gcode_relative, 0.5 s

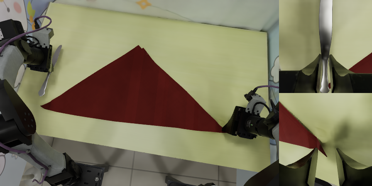R 258 -314 22, 28 33 -90, 5 -94 -33, 35. L 368 411 52, 40 -3 -92, -2 -100 2, 15. Camera 88 -3 802, 30 6 -95, 18 -98 0

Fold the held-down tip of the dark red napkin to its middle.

T1 G91 G1 X0.2 Y0.1 Z0.0 A-0.1 B0.4 C-0.1 S34.2
T2 G91 G1 X0.0 Y0.0 Z0.0 A0.0 B0.0 C0.0 S0.0
